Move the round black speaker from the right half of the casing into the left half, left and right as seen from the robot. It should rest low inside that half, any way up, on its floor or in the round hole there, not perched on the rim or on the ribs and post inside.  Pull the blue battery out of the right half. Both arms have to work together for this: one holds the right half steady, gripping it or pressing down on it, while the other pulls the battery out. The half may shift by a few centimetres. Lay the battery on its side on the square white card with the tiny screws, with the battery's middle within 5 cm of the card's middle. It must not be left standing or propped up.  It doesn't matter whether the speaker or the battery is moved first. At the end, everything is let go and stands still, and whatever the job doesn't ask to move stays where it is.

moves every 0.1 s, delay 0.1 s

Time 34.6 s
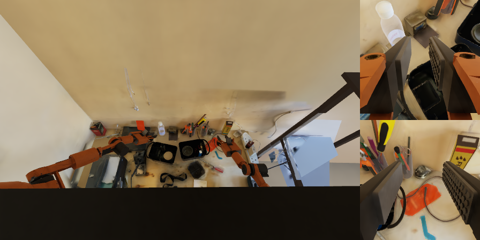C557 R566729367491559581599499511043e591650231 L455740376547573550572501431020e383634280 E500556

R492508495 L512506502500504500500e510484527
R493508495501499501500 L512505503500505500500e513482529
R493508495 L511506503500505500500
R494510495e495517491 L512507504499503499500e503513507
R492511494e495510495 L512509503500505500500e515517496
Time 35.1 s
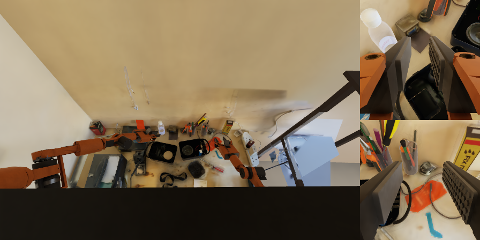C557 R566729365491558581599500512043e593649229 L464739379552573546565502424020e390626293 E500556

R494508495 L510507501498502499500
R494507496501499499500 L514506498497501498500
R493509496 L512507501500504500500
R493509495500499500500 L513507501499504499500
R492508495 L515507501499504499500
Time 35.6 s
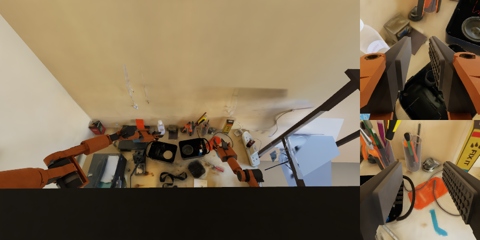C556 R561730364490557581599499512043e589648230 L467740381554574541558502418020e398628294 E500556

R493508495501499500500 L517506502499504499500
R493509495 L514506502499504499500
R493511494 L512508502500505500500
R494508495501499500500 L510507502500504500500
R494509495 L510506502500504500500
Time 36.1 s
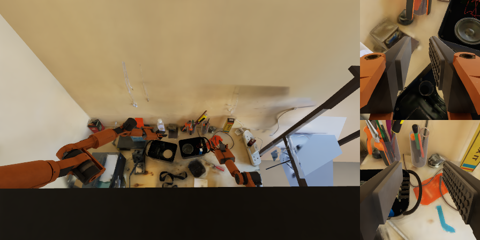C556 R557730362489556582599499514043e588648228 L474740382558574535551501414020e410625299 E500556

R492509495 L513506501498504500500
R492511495 L512508503500504500500
R492510494500499501500 L513508502500505500500e503515504
R493511494 L512509501500505500500
R492511495501499500500 L512509501500505500500
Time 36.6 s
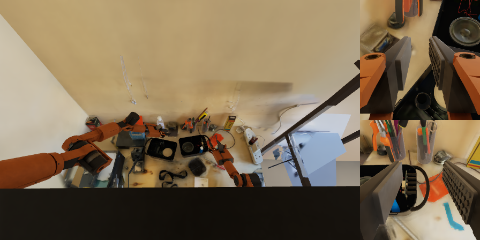C556 R552728362487555582599500516043e585650227 L479737385560574530545500411020e414622306 E500556

R493511495 L512509502500505500500
R495508496 L507506502500503500500
R494508496 L507507501500503500500
R493509495501499500500 L510506501500504500500
R492512493 L511508502500504501500
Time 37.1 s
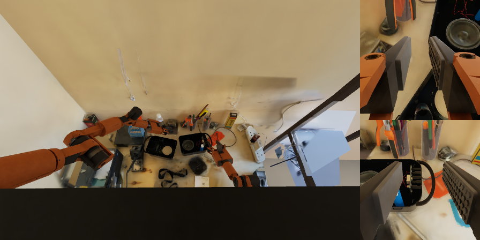C557 R552719354486555583599499517043e586645217 L488727379563574525538500408020e419614303 E500556

R492510494 L510507501500504501500
R493510495 L509506501500504500500
R494509495501499501500 L507506501500503500500
R494508496 L507506502500503500500
R496506497e493508495 L505504501
